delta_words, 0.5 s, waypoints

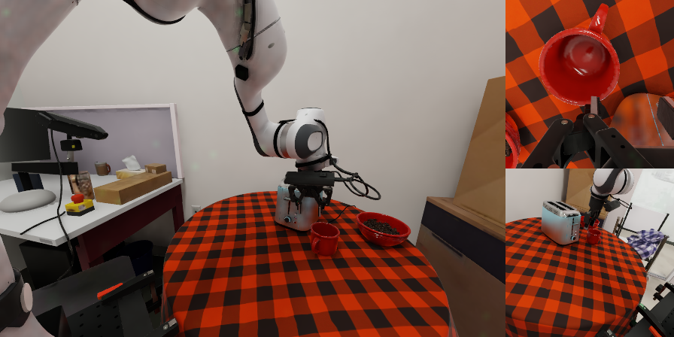R 197 302 569, 10 99 6, -90 6 42, 60. Camera 422, 0 25 97, 100 1 0

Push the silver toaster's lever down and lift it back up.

R left 80 up 61 away 45 tipaway 14 cw 9 tipright 4 open 20
